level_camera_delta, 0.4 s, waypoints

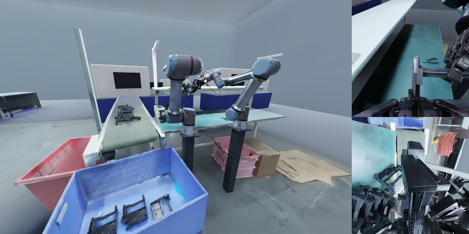R 173 62 1275, -87 48 14, -50 -82 -28, 25. L 105 73 1320, 67 66 35, 45 1 -89, 4. Camera 473, 0 30 95, 100 0 0

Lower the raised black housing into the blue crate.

R550479495499500500518 L500499500500500500496
